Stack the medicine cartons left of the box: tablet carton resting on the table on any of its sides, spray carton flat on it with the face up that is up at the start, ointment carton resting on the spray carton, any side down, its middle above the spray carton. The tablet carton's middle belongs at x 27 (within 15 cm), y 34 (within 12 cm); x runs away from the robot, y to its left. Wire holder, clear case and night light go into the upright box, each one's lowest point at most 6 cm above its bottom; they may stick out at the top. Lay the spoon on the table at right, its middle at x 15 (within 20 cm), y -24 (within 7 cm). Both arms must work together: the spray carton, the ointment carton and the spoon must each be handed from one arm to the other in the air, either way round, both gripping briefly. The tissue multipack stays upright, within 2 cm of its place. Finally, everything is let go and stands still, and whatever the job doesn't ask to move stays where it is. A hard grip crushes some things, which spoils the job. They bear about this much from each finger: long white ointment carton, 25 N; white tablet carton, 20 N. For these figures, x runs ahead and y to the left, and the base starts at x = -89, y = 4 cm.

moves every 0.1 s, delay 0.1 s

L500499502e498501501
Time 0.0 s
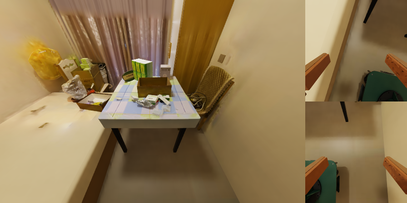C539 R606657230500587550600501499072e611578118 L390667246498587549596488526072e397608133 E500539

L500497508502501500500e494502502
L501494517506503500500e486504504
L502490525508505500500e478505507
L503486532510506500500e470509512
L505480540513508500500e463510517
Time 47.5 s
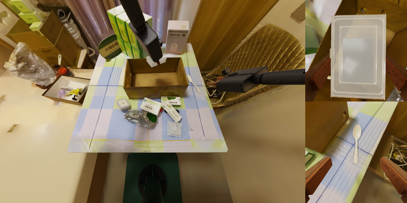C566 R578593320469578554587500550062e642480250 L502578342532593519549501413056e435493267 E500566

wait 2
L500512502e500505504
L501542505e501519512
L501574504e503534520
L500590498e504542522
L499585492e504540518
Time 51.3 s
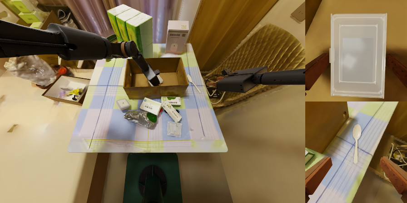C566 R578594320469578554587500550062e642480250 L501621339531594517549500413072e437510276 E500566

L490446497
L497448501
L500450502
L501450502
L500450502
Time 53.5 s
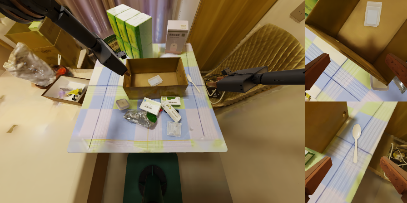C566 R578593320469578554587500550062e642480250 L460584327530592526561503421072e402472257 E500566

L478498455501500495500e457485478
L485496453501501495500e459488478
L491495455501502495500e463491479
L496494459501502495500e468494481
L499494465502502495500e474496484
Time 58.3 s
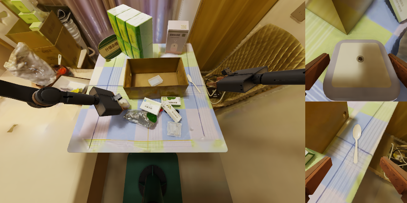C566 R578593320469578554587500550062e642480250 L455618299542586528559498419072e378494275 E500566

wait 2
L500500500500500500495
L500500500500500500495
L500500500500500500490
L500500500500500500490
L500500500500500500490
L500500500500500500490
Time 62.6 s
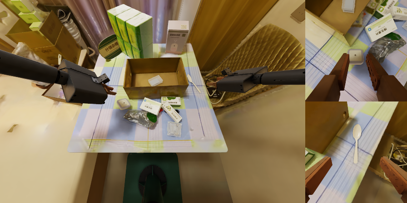C566 R578594320469578554587500550062e642480250 L456582299542587526558496419019e380465247 E500566

L500500500500500500505
hold
L500500500500500500505
hold
L500500500500500500505
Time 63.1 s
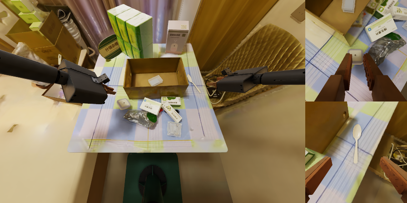C566 R578594320469578554587500550062e642480250 L456582299542587526558496419012e380465247 E500566

hold
L500500500500500500505
hold
L500500500500500500505
hold
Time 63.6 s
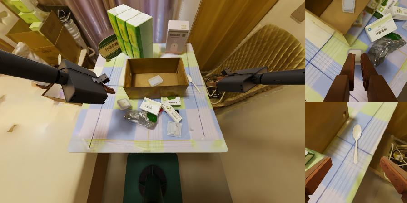C566 R578594320469578554587500550062e642480250 L456582299542587526558496419005e380465247 E500566

L500500500500500500505
hold
L500500500500500500505
hold
L500500500500500500505
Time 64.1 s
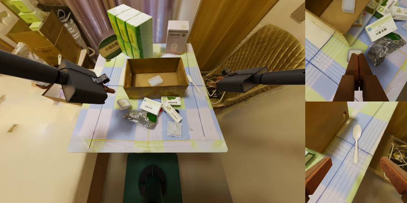C566 R578594320469578554587500550062e642480250 L456582299542587526558496419000e380466247 E500566

hold
L499506499500500500540
L498512499500500500540
L498514498500500500540
L499514498500500501540
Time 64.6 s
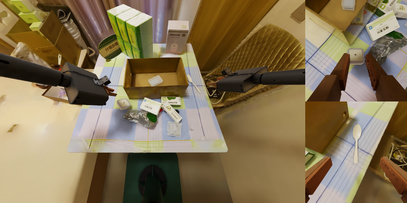C566 R578594320469578554587500550062e642480250 L455586298542587527558497419031e380467250 E500566

L499512498500500501540
L498512498500500500529
L498514498500500500518
L498515498500500500506
L498514498
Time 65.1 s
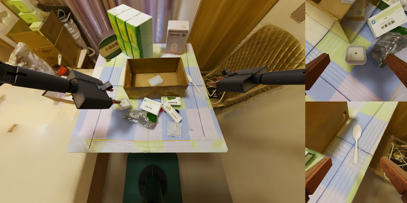C566 R578594320469578554587500550062e642480250 L455593298541587527559498419072e379471255 E500566

L498512498
L499512498
L499514498501500500500
L498515498
L498515497
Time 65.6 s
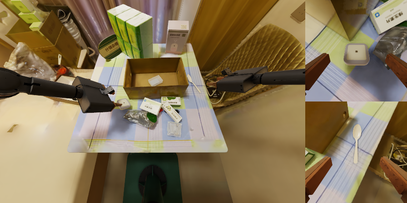C566 R578594320469578554587500550062e642480250 L454600297541587528559498419072e378476260 E500566

L498512498
L498512498500500501500
L498513498
L499514497
L499513498
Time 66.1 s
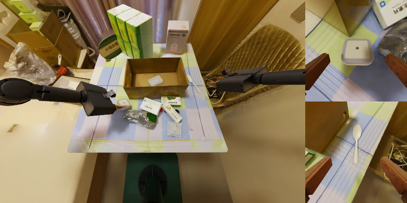C566 R578594320469578554587500550062e642480250 L453606296541587529559499419072e377481265 E500566

L498512498
L499508498
L501506500
L503507502
L503507502
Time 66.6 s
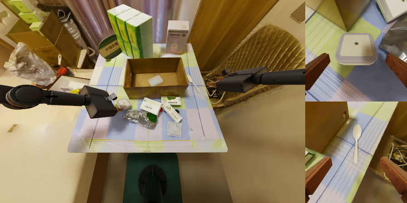C566 R578594320469578554587500550062e642480250 L452611296541587528559499419072e377486269 E500566

L503506502
L503506502
L503506501
L502504501
L501503501
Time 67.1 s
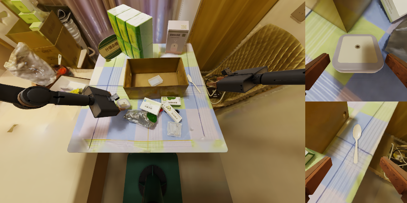C566 R578594320469578554587500550062e642480250 L454614297541587528559499419072e378488271 E500566

L502503501
L502504501
L501503501
L501503501
L501503501
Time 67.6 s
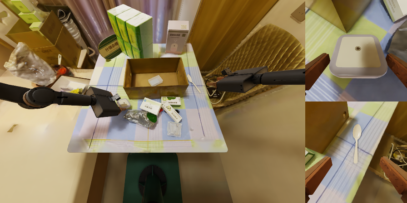C566 R578594320469578554587500550062e642480250 L455615298541587528559499419072e379490273 E500566

L501502500
L501502500
L502502501
L501502501
L501502500
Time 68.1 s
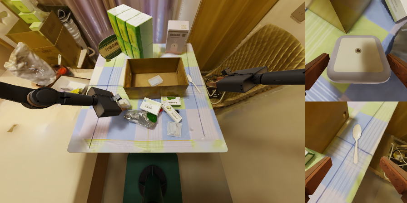C566 R578594320469578554587500550062e642480250 L455616298541587528559499419072e379491273 E500566

L501502500
L501502501
L501502501
L501502501
L501503500
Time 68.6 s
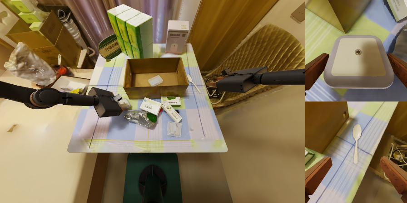C566 R578594320469578554587500550062e642480250 L456617298541587528559499419072e380492274 E500566

hold
hold
hold
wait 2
L500500501501500500493
L500500501501500500493
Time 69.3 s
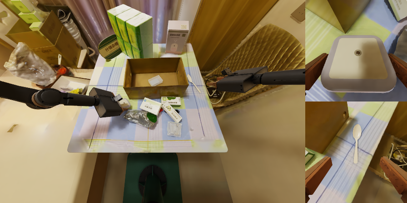C566 R578594320469578554587500550062e642480250 L456618299541587529559499419069e380492275 E500566

L500500499500500500486
L500500500500500500486
L500500501500500500486
L500500500500500500493
L500500500500500500493
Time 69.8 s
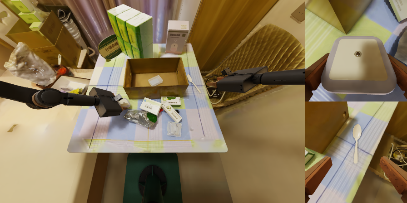C566 R578594320469578554587500550062e642480250 L456618299541587529559499419062e380492274 E500566

L500500500500500500493
hold
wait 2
L500478500
L500456500
L500445504
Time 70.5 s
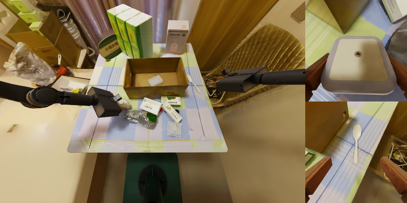C566 R578594320469578554587500550062e642480250 L456610298541587527558498419062e380485268 E500566

L500446504
L500446502
L500446502
L500446503
L500446503
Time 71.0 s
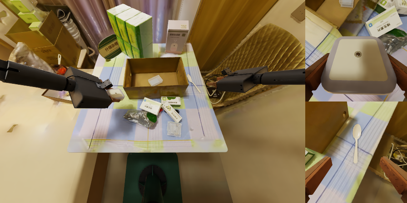C566 R578594320469578554587500550062e642480250 L456582297541587527558498419062e381466248 E500566

L500468503
L500490502
hold
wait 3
L500501503e503500501
L500502510500501502490e507501505
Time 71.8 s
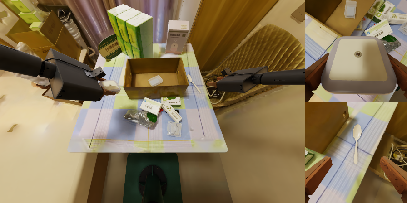C566 R578594320469578554587500550062e642480250 L456574299541586529559499419062e384461240 E500566

L500504518499503504490e512503511
L500506526499505505490e518506517
L501508532499506506490e523508521
L503509536499508507490e527512525
L505510537498509508490e530515527
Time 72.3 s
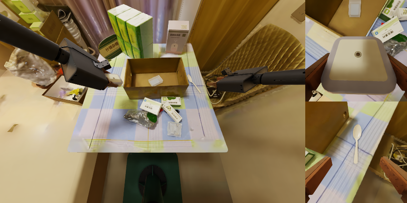C566 R578594320469578554587500550062e642480250 L457577313535591523550503413062e393465248 E500566

L509510536498511508490e533519528
L513510534498513507490e534522528
L516510531497513507490e535525527
L520510526498514507490e535527525
L523510521498515506490e533527522
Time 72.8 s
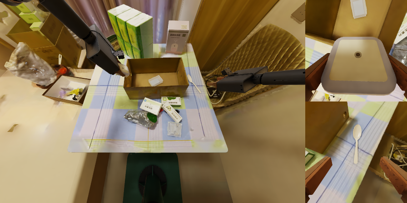C566 R578594320469578554587500550062e642480250 L464581330526596512528505404062e410475261 E500566

L525509515497515505490e531528519
L525508510498514504490e528526516
L524507505498512503490e524523512
L521505502498510502490e520520509
L516504501499508501490e514515506
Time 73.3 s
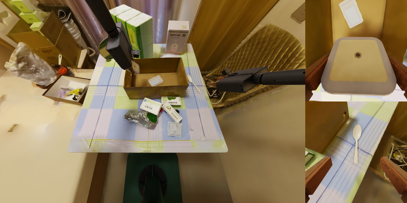C566 R578594320469578554587500550062e642480250 L476583334521598502504501400062e423487269 E500566

L509503500499505501490e508509504
L503502500e503504502
hold
hold
hold
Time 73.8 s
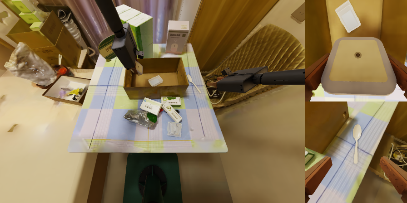C566 R578594320469578554587500550062e642480250 L479584335521598500500500400062e426493272 E500566

hold
L501518501e501507505
L501560503e503526516
L500591499e505541523
L499577493e504536518
L499535494e501516508
L499508498
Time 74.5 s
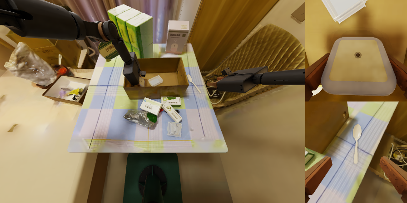C566 R578594320469578554587500550062e642480250 L478615334520598500499500400062e428504278 E500566

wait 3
L500500500
L500502500
L500502500
L500502500
L500502500
L500503500
L500503500
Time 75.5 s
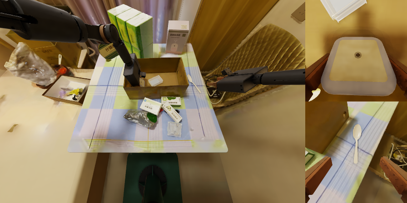C566 R578594320469578554587500550062e642480250 L479616334520598500499500400062e428505278 E500566

L500502500
L500500500
L500500500
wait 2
L500500500500500500514
L500500500500500500511
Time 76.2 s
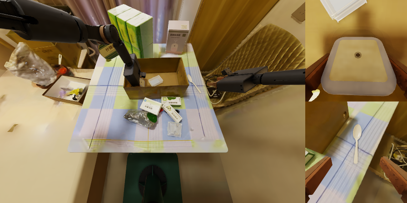C566 R578594320469578554587500550062e642480250 L479616335521598500499500400065e428505278 E500566

L500500500500500500506
hold
L495476500
L490453500
L494450502
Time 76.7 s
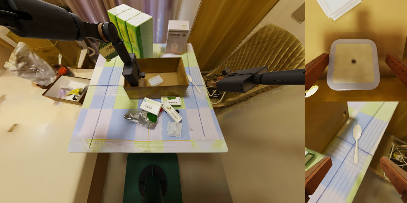C566 R578594320469578554587500550062e642480250 L477608334520598499499500400072e427501276 E500566

L498458502
L500461501
L500461501
L500460502
L500461502
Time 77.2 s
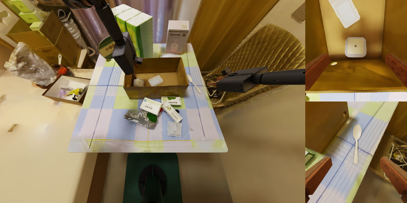C566 R578594320469578554587500550062e642480250 L476587334520598499499499400072e425491271 E500566

L501477501
L501493501
hold
hold
R495500498e496499502
R482501494499498499500e484495508
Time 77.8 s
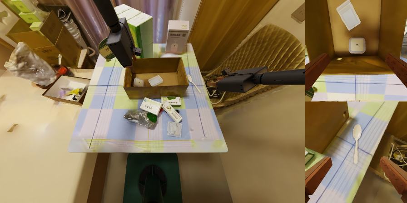C566 R577594320469578554587500550062e639479251 L476581335520598501499501400072e425488269 E500566

R464503488498495498500e468490514
R450506480498494498500e452488519
R441510471497493497500e440488520
R437515462496491496500e432490518
R438519455495491496500e427493514
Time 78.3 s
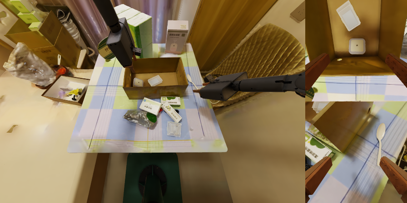C566 R551598308468582546581499558062e616475258 L476581334520598501499501400072e425488269 E500566

R445521450495492495500e428497509
R453522449495492495500e433500504
R463522452495493496500e441503500
R475517462497495497500e455504498
R486510476498497498500e474503498
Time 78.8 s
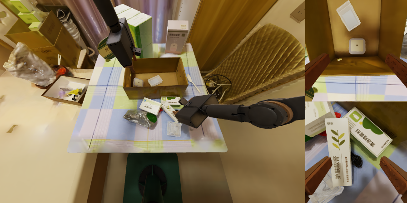C566 R529609284469588536574499568062e587474262 L476581334520598501499501400072e425488269 E500566

R495504491e490501499
hold
hold
hold
hold
R498502502501500501488
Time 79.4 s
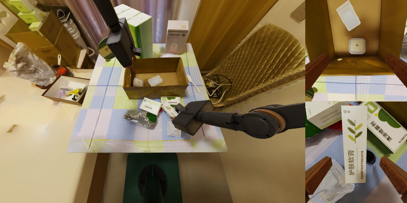C566 R528610282469589534573499568062e582475262 L476581334520598501499501400072e425488269 E500566

R496505503501500501488
R496506502501500501494
R496505503
R497504502
R498503502
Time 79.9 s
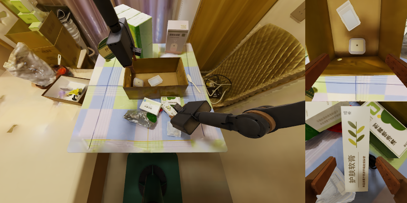C566 R526612283468588536573499568051e581478264 L476581334520598501499501400072e425488269 E500566

R498504501
R498504501
R498504501
R499503502
R499503502
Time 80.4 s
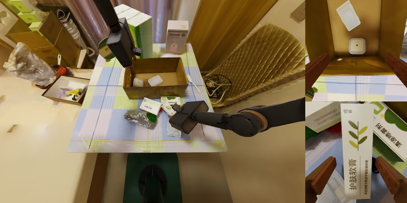C566 R525614284467588535573499568051e579480266 L476581334520598501499501400072e425488269 E500566

R499503501
R499502501
R499502501
R499502501
R499502501
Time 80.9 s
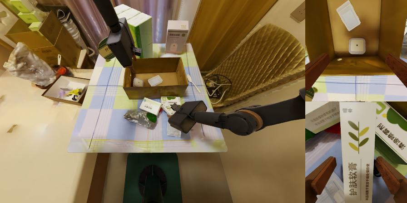C566 R524615284467588535573500568051e579481267 L476581334520598501499501400072e425488269 E500566

R499502501
R499502500
R499502501
R500502501
R500502501
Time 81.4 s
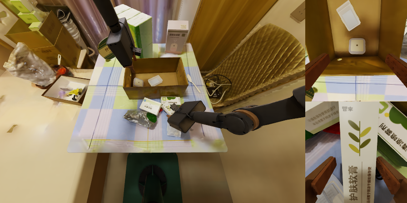C566 R523616285467588535573500568051e578482267 L476581334520598501499501400072e425488269 E500566

R499502501
R499502501
hold
hold
hold
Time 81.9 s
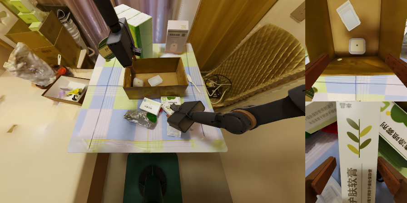C566 R523617285467588535573500568051e578483268 L476581334520598501499501400072e425488269 E500566

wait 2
R500500500500500501495
R500500500500500501495
R500500500500500500493
R500499500500500500493
R500500500500500500493
R500500500500500500493
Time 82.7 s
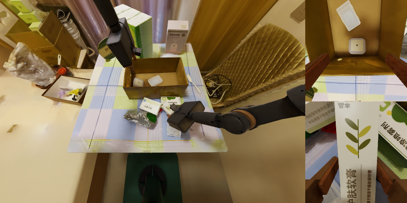C566 R523617285467587535573500568040e578483268 L476581334520598501499501400072e425488269 E500566

R500500500500499500493
R500500500500500500495
hold
hold
R500499500500500500507
R500500500
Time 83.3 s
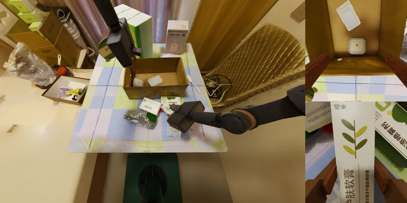C566 R523617285467587535573500569037e578482267 L476581334520598500499501400072e425488269 E500566

hold
hold
R500483500
R500466500
R499459502
R499459502
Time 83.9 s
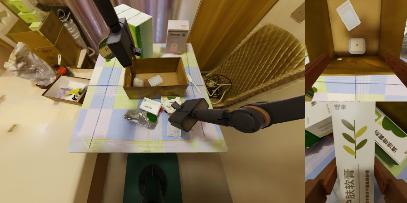C566 R524607285468588535573500568037e581474260 L476581334520598500499501400072e425488269 E500566

R500459502
R500459502
R499476502
R499492502
hold
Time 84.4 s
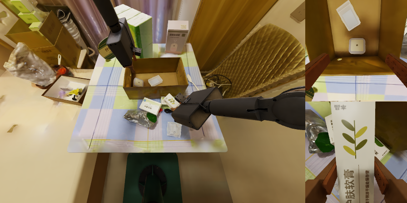C566 R523592285467588536573500568037e586463246 L476581335520598501499501400072e425488269 E500566

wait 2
R505503500500498499500e504502503
R517511499499495497500e512505510
R531521497498491494500e521510518
R543529492497487492500e528515524
R550535485495485491500e534519527
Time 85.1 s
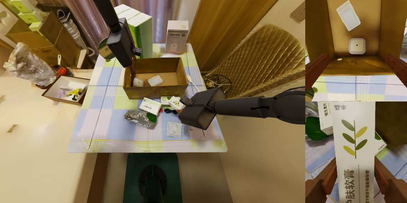C566 R535600284470591529562495578037e593467252 L476581335520598501499501400072e425488269 E500566

R552537478494483491500e536522527
R549537472493484493500e536524524
R542532471493486495500e532523520
R532524474494488497500e525518514
R519514483496493499500e515511508
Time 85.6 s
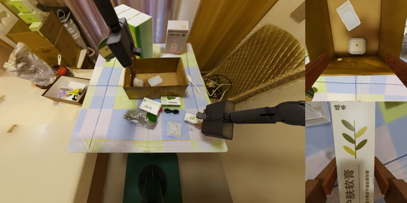C566 R559617271475596511536498593037e608476263 L476581335520598501499501400072e425488269 E500566

R507505494498498499500e506505503
R502501499
hold
hold
hold
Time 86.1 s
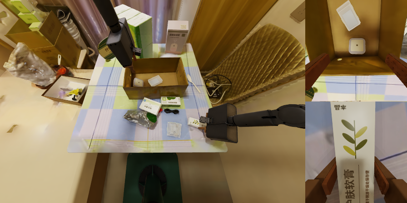C566 R561619269477597509534500594037e611479265 L476581335520598501499501400072e425488269 E500566

R499501500
R499502500
R500503500
R500503500
R500503500
R500502500
R500502500
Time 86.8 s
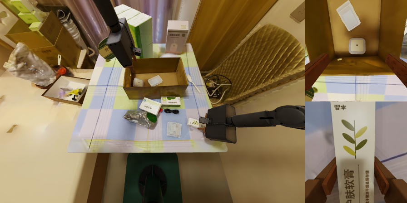C566 R561620268477597509535500594037e611480266 L476581335520598501499501400072e425488269 E500566

R500503501
R500503500
R500500500
R500500500
hold
